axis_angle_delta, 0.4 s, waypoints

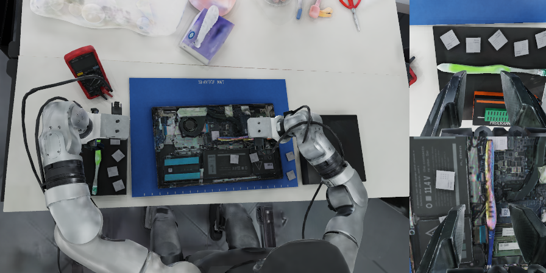R 311 -84 68, -2 43 -90, 100 2 -1, 42. L 295 289 124, -2 -25 -97, -100 0 2, 34. Camera 150 200 858, 20 -20 -96, -3 -98 19

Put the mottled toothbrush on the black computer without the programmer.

right position: 0.4 0.0 0.2; rotation: -0.86 -0.41 0.29 0.9; gripper: 4.1
left position: 0.1 0.0 0.1; rotation: -0.94 -0.02 0.34 0.2; gripper: 3.5
